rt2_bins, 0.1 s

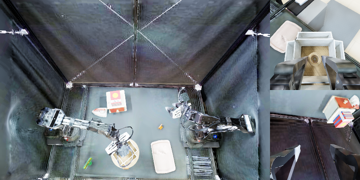R 114 -229 345, 56 53 -64, -48 83 27, 53. L -149 54 269, -43 -37 -82, -64 77 -1, 28. Camera -224 9 1256, 44 -1 -90, 1 -100 2

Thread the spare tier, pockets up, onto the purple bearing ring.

0 128 128 128 128 128 128 29 128 128 123 128 128 128 255
